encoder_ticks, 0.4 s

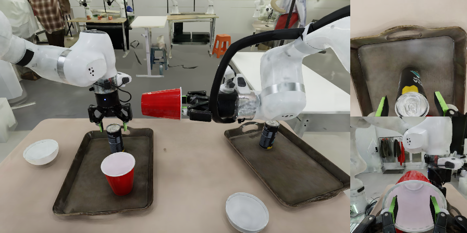R joints 40 -4 -24 -137 99 102 -134, 443 -37 272, -1 100 0, 100 1 -1, 59. L joints -13 8 -11 -116 2 125 -28, 538 190 111, 1 0 -100, 8 -100 0, 76. Camera -90 -35 576, 84 0 -54, 0 -100 1
2498,2005,1780,485,3177,3214,522,59,1905,2137,1925,726,2072,3471,1731,76

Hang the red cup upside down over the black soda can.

2498,2004,1780,485,3177,3214,522,59,1907,2092,1928,758,2034,3406,1756,76
